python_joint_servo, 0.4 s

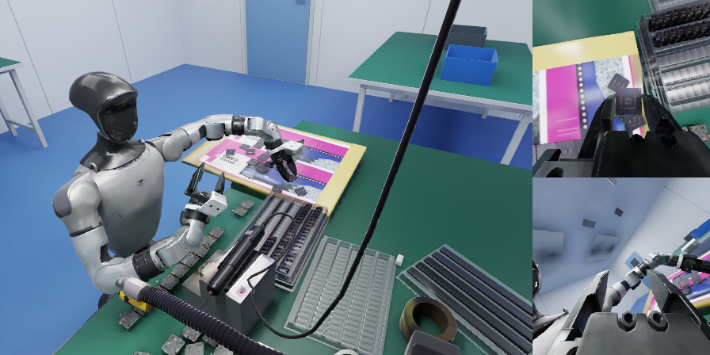R joints -42 -16 32 -4 100 36 35, 195 101 273, -16 82 54, 54 53 -65, 54. L joints -30 91 -21 35 -51 38 -50, 279 406 103, 54 -9 -84, -20 -98 -3, 36. Camera 641 -440 729, -39 72 -57, 88 47 0
right.servo_j([-0.741, -0.276, 0.554, -0.075, 1.745, 0.636, 0.610])
right.gripper.move(0.054)
left.servo_j([-0.516, 1.593, -0.375, 0.605, -0.893, 0.667, -0.866])
left.gripper.move(0.036)

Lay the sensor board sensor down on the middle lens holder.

right.servo_j([-0.741, -0.277, 0.554, -0.075, 1.745, 0.636, 0.611])
left.servo_j([-0.293, 1.384, -0.058, 0.251, -0.950, 0.268, -0.950])
left.gripper.move(0.026)
